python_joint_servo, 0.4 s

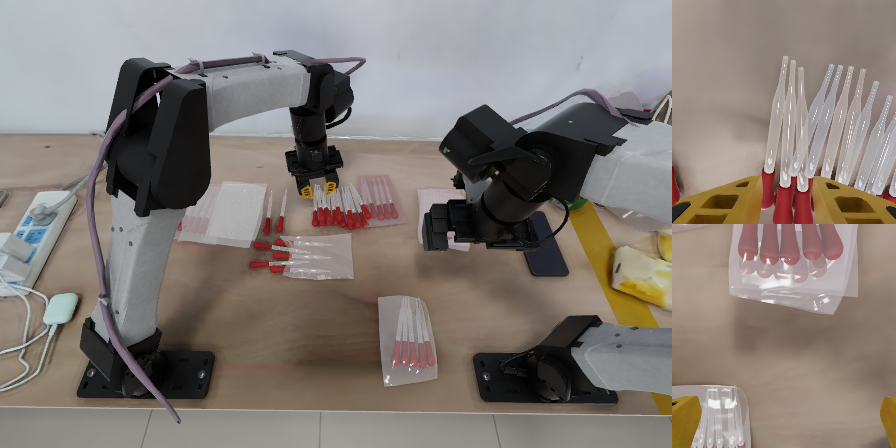R joints 36 70 53 -65 6 36, 181 -198 115, 17 -1 -99, 0 -100 1, 93. L joints -35 132 112 -73 6 -47, 346 51 46, -11 -4 -99, 22 -98 1, 25. Camera -79 1 562, 55 2 -83, 1 -100 -2
right.servo_j([0.631, 1.216, 0.918, -1.142, 0.107, 0.624])
right.gripper.move(0.093)
left.servo_j([-0.603, 2.305, 1.946, -1.281, 0.101, -0.820])
left.gripper.move(0.025)

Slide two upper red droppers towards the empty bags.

right.gripper.move(0.094)
left.servo_j([-0.621, 2.298, 1.918, -1.265, 0.107, -0.825])
